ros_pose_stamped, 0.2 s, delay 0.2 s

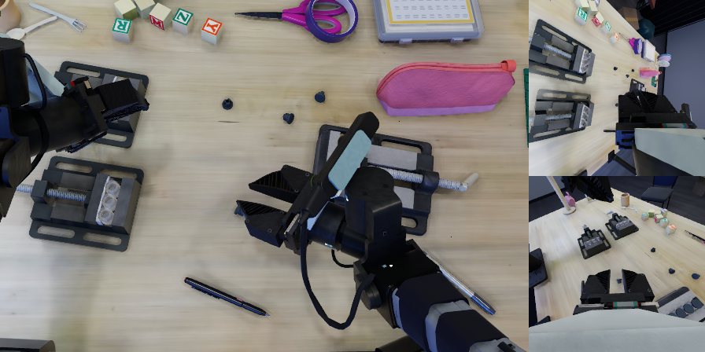R 249 -35 108, 45 79 -41, 83 -54 -14, 32. L 346 119 198, 55 -59 -59, 3 -69 73, 15. Camera 8 -2 859, 33 -7 -94, -1 -100 7
right_pose: {position: {x: 0.2488, y: -0.0354, z: 0.1079}, orientation: {x: -0.755, y: -0.367, z: -0.448, w: 0.308}}
right_gripper: {position: 0.0315}
left_pose: {position: {x: 0.3465, y: 0.1185, z: 0.1977}, orientation: {x: 0.882, y: 0.129, z: 0.257, w: 0.374}}
left_gripper: {position: 0.0147}

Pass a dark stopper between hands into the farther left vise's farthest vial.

right_pose: {position: {x: 0.2580, y: -0.0329, z: 0.0568}, orientation: {x: -0.779, y: -0.451, z: -0.389, w: 0.195}}
right_gripper: {position: 0.0320}
left_pose: {position: {x: 0.3925, y: 0.1505, z: 0.1655}, orientation: {x: 0.918, y: 0.050, z: 0.326, w: 0.221}}
left_gripper: {position: 0.0096}
